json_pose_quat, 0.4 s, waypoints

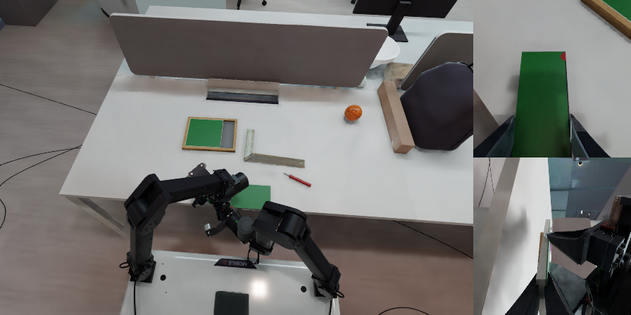R 251 95 50, 67 74 -5, 3 4 100, 9. L 304 141 56, 44 52 -73, 77 -64 1, 54. Camera -101 -7 934, 53 3 -85, 7 -100 1
{"right": {"position": [0.251, 0.095, 0.050], "rotation": [0.247, 0.259, 0.678, 0.642], "gripper": 0.009}, "left": {"position": [0.304, 0.141, 0.056], "rotation": [0.150, -0.842, -0.397, -0.334], "gripper": 0.054}}

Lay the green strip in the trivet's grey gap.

{"right": {"position": [0.251, 0.096, 0.050], "gripper": 0.000}, "left": {"rotation": [0.150, -0.841, -0.397, -0.334], "gripper": 0.047}}
